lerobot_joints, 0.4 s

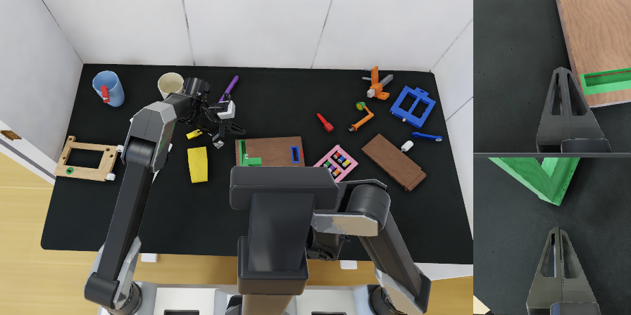R joints 64 125 -19 -68 -21 32, 199 -7 30, 51 51 -69, 41 -85 -33, 0. L joints -17 149 -115 28 -56 68, 447 40 43, -9 -87 -48, -100 9 2, 0. Camera -30 40 968, 39 1 -92, 1 -100 -1
{"right_j1.pos": 64.3, "right_j2.pos": 125.5, "right_j3.pos": -19.3, "right_j4.pos": -67.5, "right_j5.pos": -21.5, "right_j6.pos": 31.8, "right_grip.pos": 0, "left_j1.pos": -17.2, "left_j2.pos": 148.9, "left_j3.pos": -115.1, "left_j4.pos": 27.5, "left_j5.pos": -56.4, "left_j6.pos": 67.9, "left_grip.pos": 0}

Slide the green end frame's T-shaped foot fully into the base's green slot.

{"right_j1.pos": 65.2, "right_j2.pos": 127.9, "right_j3.pos": -22.6, "right_j4.pos": -69.3, "right_j5.pos": -20.2, "right_j6.pos": 33.1, "right_grip.pos": 0, "left_j1.pos": -17.2, "left_j2.pos": 148.9, "left_j3.pos": -115.1, "left_j4.pos": 27.3, "left_j5.pos": -56.4, "left_j6.pos": 67.9, "left_grip.pos": 0}
